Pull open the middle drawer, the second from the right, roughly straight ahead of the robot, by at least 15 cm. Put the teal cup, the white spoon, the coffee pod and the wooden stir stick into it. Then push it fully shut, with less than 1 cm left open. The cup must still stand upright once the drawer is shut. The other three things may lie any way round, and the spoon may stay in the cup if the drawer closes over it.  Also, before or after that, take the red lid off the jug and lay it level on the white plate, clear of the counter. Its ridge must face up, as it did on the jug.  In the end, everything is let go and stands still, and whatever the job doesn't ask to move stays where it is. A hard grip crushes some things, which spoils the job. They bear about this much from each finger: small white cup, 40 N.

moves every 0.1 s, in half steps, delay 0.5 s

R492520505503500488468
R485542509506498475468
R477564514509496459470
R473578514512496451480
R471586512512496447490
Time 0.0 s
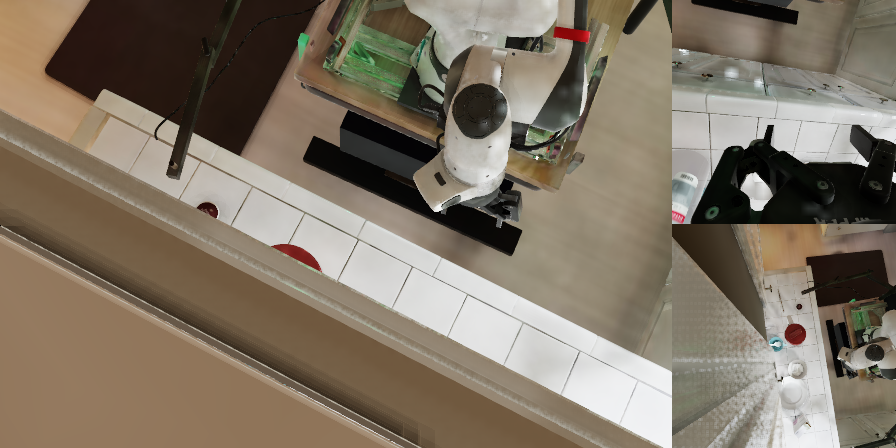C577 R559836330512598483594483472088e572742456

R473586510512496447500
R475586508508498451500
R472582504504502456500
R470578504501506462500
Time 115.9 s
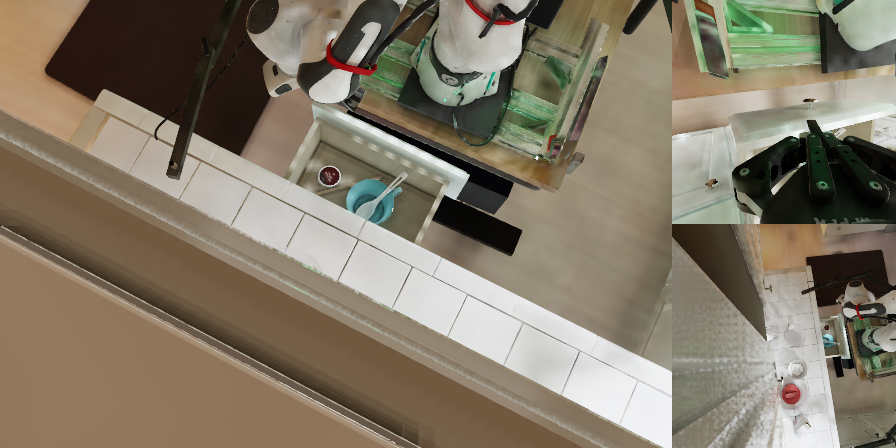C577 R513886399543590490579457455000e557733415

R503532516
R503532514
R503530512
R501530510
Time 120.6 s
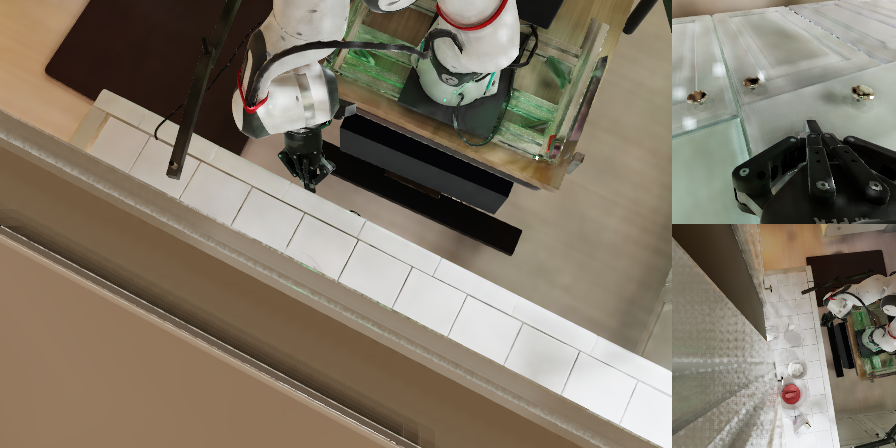C577 R490911360508580440581460458000e515749406

R495498468494502500500
R498496470494502500500
R498496472494502500500
R498496474
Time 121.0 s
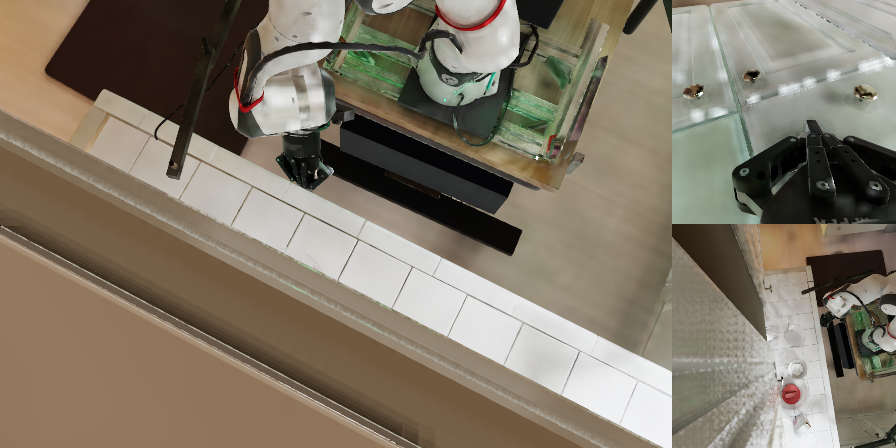C577 R489912358506578438581460458000e514750406

R500496480
R501498488
R501498488
R501496488
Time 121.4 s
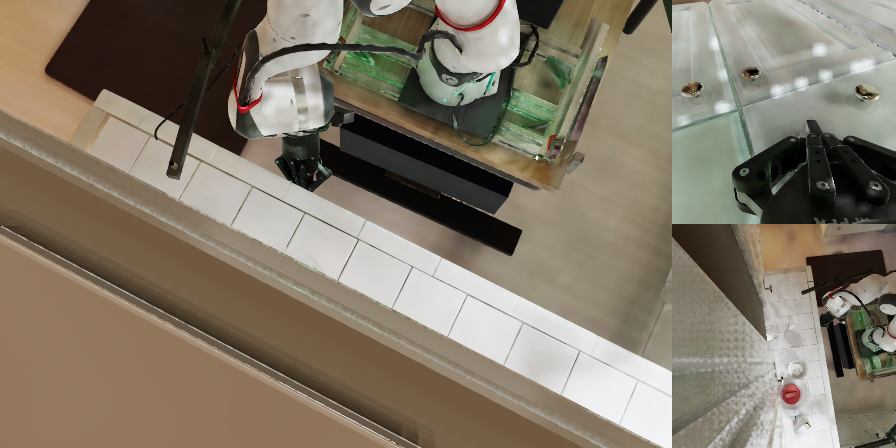C577 R488912356505578437581460457000e513751405

R501496488
R501496488
R501496488
R501496488
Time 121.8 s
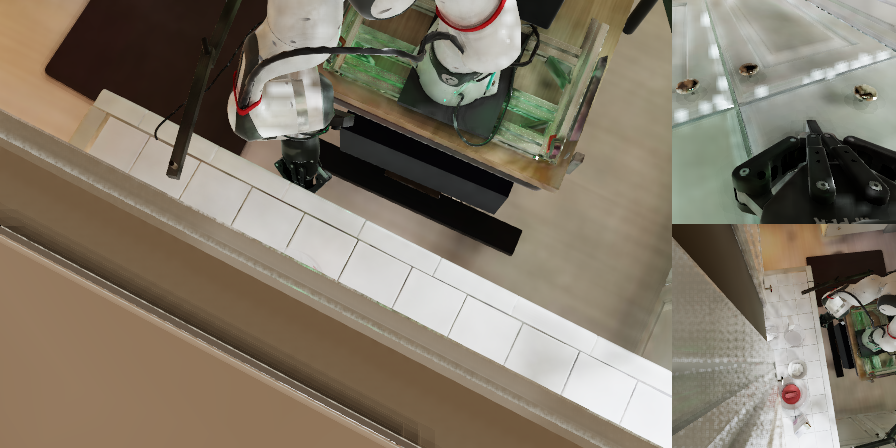C577 R488912355505577437581460457000e513751405

R501496488
R501496488
R501496488
R498478504
R497460518
R501436536498500498540
R502414554498500498540
R511400567500502498540
R522394578502502500540
R534404580504504498540
R542414575504504498540
R539440559506504498540
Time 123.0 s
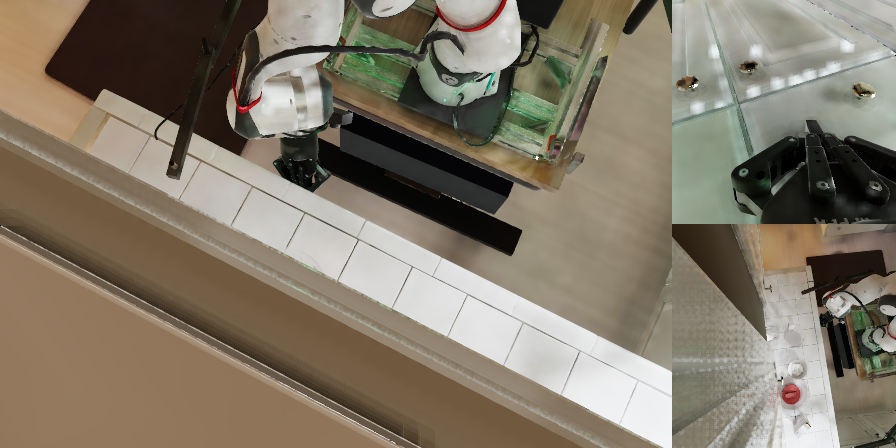C577 R487910356506576436582459459006e515749406

R534462545506502498540
R529480536506502496533
R527490532506502496524
R522494530506502496515
